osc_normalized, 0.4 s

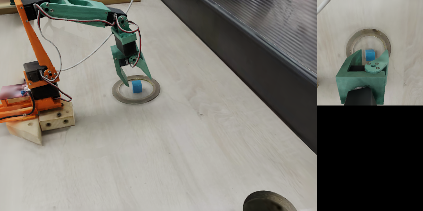R 157 42 38, 11 3 -99, 99 0 11, 40. Camera 94 -456 367, 17 75 -63, 97 -22 0

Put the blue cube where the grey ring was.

[0.026, 0.002, -0.098, 0.007, -0.019, -0.004, 0.24]
